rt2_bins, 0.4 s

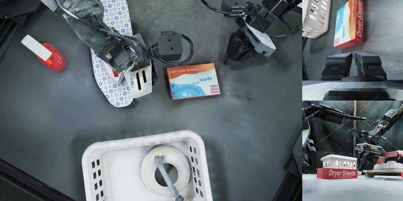R 57 -15 38, -3 50 -87, -74 -60 -31, 0. L -76 127 34, 79 -16 -59, -59 -46 -66, 0. Camera 149 23 759, -6 -3 -100, -48 88 0

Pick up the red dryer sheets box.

0 122 136 123 128 128 128 255 136 121 123 128 128 128 255
